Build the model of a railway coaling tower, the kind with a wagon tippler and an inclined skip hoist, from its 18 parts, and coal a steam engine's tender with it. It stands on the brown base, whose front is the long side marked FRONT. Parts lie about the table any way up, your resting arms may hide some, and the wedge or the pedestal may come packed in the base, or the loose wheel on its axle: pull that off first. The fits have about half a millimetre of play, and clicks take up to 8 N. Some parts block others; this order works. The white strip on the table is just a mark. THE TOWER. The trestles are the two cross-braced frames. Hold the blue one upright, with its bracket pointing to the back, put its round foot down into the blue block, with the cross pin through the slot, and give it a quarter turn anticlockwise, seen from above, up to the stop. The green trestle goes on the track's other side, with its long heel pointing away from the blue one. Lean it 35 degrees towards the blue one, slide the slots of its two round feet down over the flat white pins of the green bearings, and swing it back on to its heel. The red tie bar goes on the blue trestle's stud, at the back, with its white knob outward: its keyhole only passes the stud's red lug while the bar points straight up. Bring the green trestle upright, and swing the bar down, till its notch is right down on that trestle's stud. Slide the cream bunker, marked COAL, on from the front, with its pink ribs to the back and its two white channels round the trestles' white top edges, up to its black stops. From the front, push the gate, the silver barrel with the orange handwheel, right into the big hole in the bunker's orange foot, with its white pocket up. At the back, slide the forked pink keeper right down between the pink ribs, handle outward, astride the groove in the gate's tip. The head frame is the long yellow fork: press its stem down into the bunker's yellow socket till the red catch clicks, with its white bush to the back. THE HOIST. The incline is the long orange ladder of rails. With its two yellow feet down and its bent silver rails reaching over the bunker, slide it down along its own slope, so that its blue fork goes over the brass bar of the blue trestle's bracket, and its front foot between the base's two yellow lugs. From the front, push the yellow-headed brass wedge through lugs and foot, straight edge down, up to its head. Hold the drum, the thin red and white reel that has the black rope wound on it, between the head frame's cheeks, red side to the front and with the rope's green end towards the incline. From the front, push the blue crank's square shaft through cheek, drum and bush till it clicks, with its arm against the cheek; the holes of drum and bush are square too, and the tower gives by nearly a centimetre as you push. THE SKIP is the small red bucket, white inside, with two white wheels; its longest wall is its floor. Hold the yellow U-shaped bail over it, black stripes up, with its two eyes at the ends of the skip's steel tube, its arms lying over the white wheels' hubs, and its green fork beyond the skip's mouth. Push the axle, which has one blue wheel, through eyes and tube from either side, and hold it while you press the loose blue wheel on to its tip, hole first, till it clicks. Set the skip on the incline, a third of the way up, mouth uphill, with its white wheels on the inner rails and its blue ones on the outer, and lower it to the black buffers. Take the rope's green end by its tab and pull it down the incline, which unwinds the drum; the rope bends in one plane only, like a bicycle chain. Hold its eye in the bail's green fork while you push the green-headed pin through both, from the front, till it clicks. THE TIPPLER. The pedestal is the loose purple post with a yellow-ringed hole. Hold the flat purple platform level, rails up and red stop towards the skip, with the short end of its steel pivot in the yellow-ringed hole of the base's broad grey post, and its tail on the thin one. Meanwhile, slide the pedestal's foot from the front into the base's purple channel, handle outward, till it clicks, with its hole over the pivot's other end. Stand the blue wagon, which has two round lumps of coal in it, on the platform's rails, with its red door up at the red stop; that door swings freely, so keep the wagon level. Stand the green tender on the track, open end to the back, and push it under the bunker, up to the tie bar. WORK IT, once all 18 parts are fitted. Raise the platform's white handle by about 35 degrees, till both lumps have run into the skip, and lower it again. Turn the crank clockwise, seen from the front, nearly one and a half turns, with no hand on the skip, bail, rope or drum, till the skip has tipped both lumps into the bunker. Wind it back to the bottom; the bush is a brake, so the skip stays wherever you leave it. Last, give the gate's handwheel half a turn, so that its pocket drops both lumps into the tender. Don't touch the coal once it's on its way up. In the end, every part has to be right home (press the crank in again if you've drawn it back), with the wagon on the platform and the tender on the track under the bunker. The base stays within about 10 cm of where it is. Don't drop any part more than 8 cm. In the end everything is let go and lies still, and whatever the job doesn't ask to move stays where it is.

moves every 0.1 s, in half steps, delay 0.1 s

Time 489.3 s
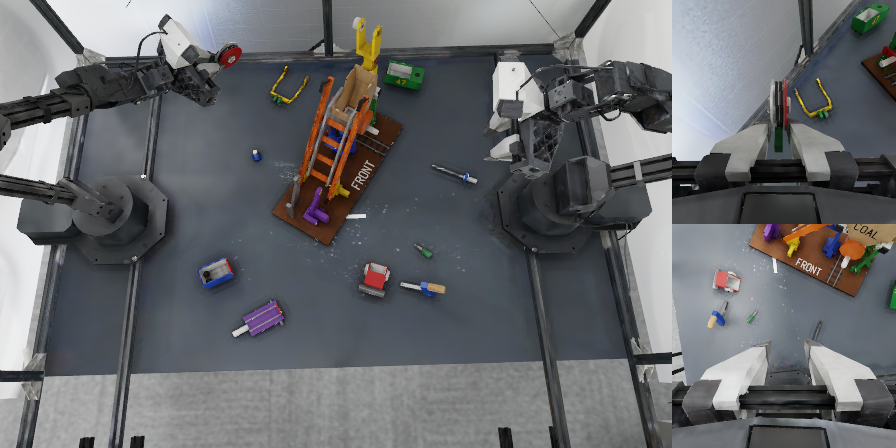C573 R556671333450587504507499600035 L435700403556551565564524427016

L561394571510484506490
L559394567507482504490
L559390563507480504490
L559384551503478502490
